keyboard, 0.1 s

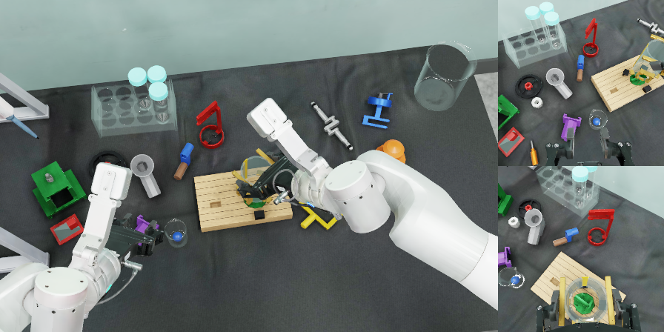R 17 941 451, -51 70 49, 70 1 71, 66. L -173 911 343, 20 70 68, 96 0 -28, 34. Camera 1083, 0 90 44, 100 0 0

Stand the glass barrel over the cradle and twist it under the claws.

R> f2 x40
